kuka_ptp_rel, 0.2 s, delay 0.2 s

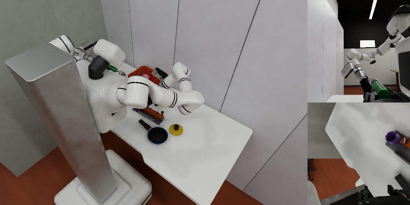R joints 44 88 -114 -84 -81 -91 179, 195 -54 179, -40 54 -75, 54 -52 -66, 46. L joints -16 -75 -43 -40 5 -113 135, 217 194 323, 1 -99 11, -100 -1 -1, 28. Camera -392 -618 1027, 55 43 -72, 62 -79 0

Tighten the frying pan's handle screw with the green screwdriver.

R: PTP_REL {A1 1.52, A2 0.31, A3 -3.28, A4 -4.06, A5 -4.88, A6 0.43, A7 0.54}
R: GRIP(46.5)
L: GRIP(0.5)
